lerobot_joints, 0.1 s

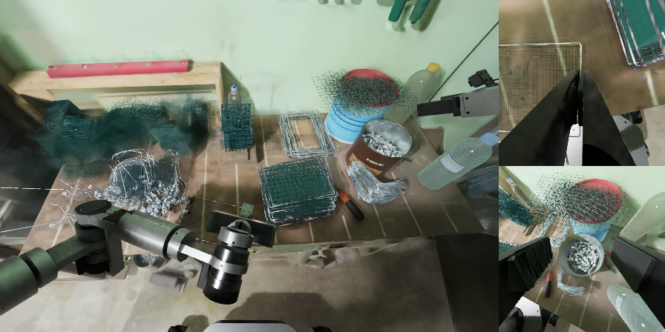R joints 79 80 -132 -101 100 -47 71, 725 -433 279, 58 34 -74, 41 -91 -9, 72. L joints 0 94 -12 -88 -31 104 -92, 520 16 28, 35 -2 -94, -22 -97 -7, 2. Base. Head 0 58. Camera 337 0 632, 53 1 -85, 1 -100 0
{"right_j1.pos": 78.8, "right_j2.pos": 79.6, "right_j3.pos": -131.8, "right_j4.pos": -100.8, "right_j5.pos": 100.0, "right_j6.pos": -47.4, "right_j7.pos": 70.8, "right_grip.pos": 100, "left_j1.pos": 0.2, "left_j2.pos": 93.8, "left_j3.pos": -12.4, "left_j4.pos": -88.4, "left_j5.pos": -30.9, "left_j6.pos": 104.4, "left_j7.pos": -91.9, "left_grip.pos": 2, "forward.pos": 0.0, "left.pos": 0.0, "turn_left.pos": 0.0, "pan.pos": 0.0, "tilt.pos": 58.0}

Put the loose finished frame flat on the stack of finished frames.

{"right_j1.pos": 78.8, "right_j2.pos": 79.6, "right_j3.pos": -131.8, "right_j4.pos": -100.8, "right_j5.pos": 100.0, "right_j6.pos": -47.4, "right_j7.pos": 70.8, "right_grip.pos": 100, "left_j1.pos": -2.0, "left_j2.pos": 96.4, "left_j3.pos": -14.5, "left_j4.pos": -88.0, "left_j5.pos": -32.2, "left_j6.pos": 107.6, "left_j7.pos": -91.9, "left_grip.pos": 0, "forward.pos": -0.2, "left.pos": -0.3, "turn_left.pos": 0.0, "pan.pos": 0.0, "tilt.pos": 57.8}
